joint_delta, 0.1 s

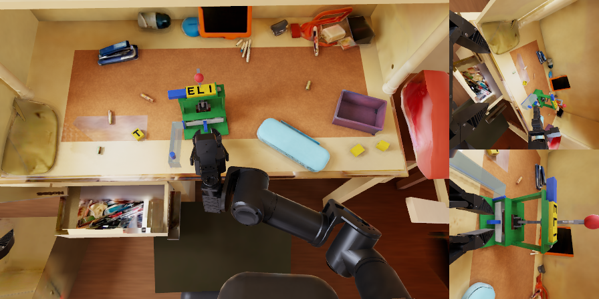R joints -39 -7 64 -96 -64 26 -70, 518 104 57, 86 10 -50, 12 -99 0, 30. L joints 25 36 74 -121 5 48 -97, 264 545 221, 69 -42 -59, -52 -86 0, 94. Camera 150 58 974, 33 -1 -94, -2 -100 0

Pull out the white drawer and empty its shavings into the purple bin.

R502506502514505494501499
